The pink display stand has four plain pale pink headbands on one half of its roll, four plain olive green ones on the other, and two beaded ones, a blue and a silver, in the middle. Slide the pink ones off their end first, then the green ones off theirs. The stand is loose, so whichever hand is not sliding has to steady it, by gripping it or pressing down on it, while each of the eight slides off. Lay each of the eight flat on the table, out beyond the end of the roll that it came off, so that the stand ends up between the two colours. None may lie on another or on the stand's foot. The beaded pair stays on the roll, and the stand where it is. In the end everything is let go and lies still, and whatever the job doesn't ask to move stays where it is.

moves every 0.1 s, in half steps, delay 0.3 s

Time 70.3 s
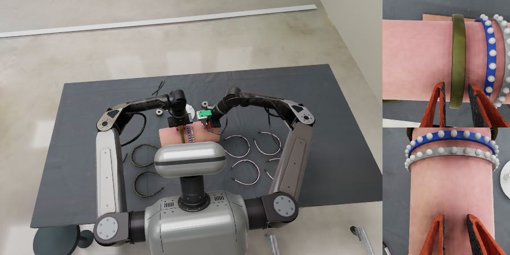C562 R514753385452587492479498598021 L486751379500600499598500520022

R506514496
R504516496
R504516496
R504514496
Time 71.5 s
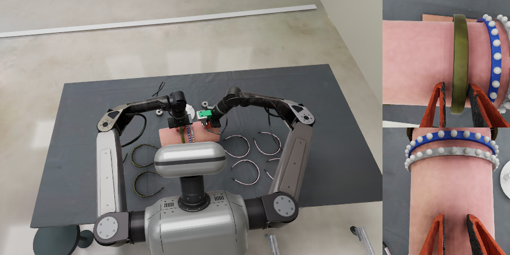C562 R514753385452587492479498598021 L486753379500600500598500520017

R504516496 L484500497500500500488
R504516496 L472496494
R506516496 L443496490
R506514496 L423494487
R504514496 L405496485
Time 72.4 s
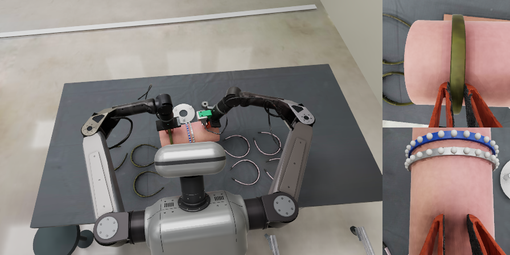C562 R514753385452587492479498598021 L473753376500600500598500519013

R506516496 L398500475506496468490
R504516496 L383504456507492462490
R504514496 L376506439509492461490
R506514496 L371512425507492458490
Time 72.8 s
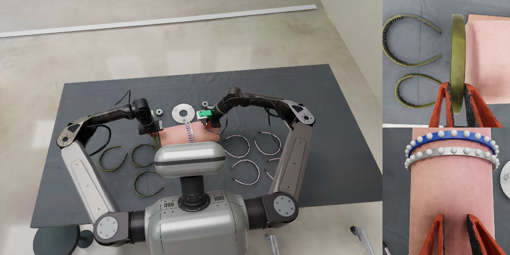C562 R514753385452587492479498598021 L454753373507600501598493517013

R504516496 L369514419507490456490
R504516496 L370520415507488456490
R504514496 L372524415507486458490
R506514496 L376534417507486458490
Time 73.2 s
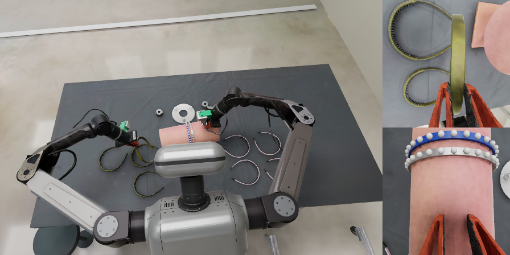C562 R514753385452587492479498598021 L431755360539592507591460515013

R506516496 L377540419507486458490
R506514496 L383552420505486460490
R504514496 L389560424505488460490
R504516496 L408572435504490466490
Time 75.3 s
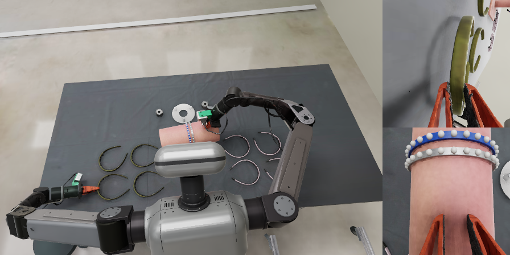C562 R514753385452587492479498598021 L381795321587545522543411511013

R504516496
R506506496 L496500500500500500514
R504496496 L492500499500500500509
R515472493 L482484495500500498506
R523446490 L474470494
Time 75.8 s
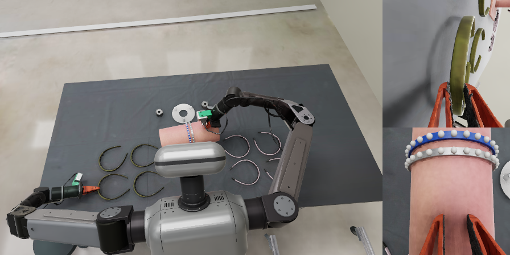C562 R514753385452587492479498598021 L381795322587545522544411511013

R539428489 L476440494
R555418490 L480414497
R553436494 L484392495
R540452499 L488386495
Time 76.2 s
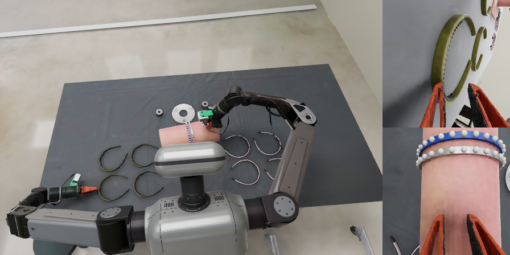C562 R516749382454588489478501598021 L378794321586546521544411511022

R520470499 L492408495
R508482501 L492434495
R502488502 L496464496
R502490500 L500480498
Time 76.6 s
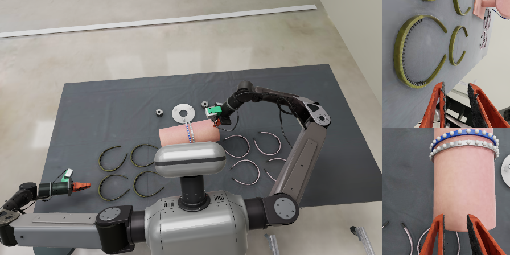C562 R524740381454588490479500598021 L376776321586545521544411511022

R502490502 L502488496
R500492502 L502488496
R500496500 L500490498
L500490498
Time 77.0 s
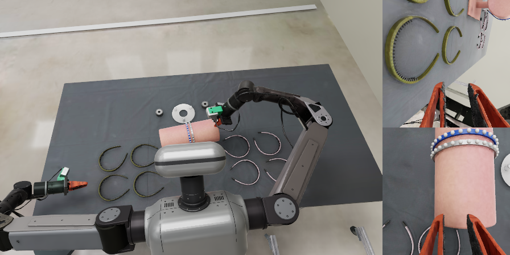C562 R524739381454588491479500598021 L375771321586546522545411511022

L500492500
L500494498
L500496498
hold
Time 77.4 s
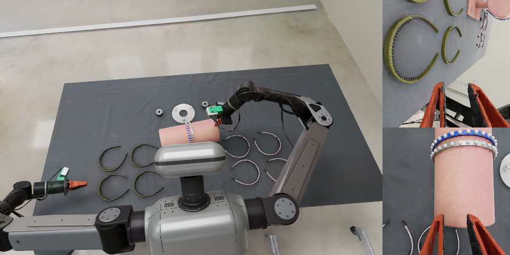C562 R525738381453588491479499598021 L375771320586546522545411511022

hold
hold
hold
hold
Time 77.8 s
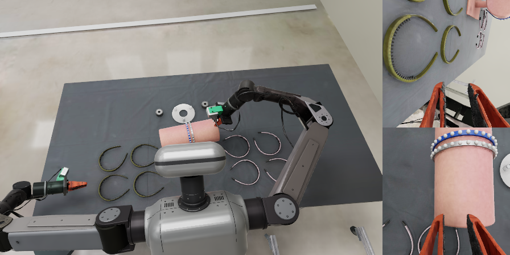C562 R525738381453588491479499598021 L375770320586546522544411511022

hold
hold
hold
hold
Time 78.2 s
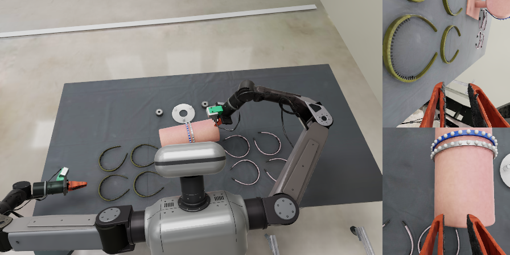C562 R525738381453588491479499598021 L375770320586545522544411511022

hold
hold
hold
hold
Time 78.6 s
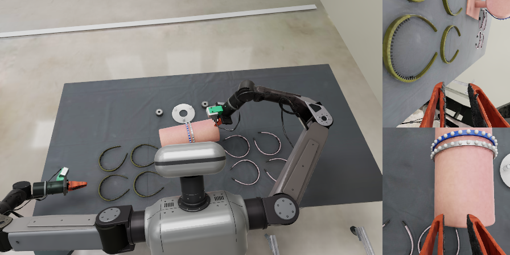C562 R525738381453588491479499598021 L375770320586545522544411511022

done
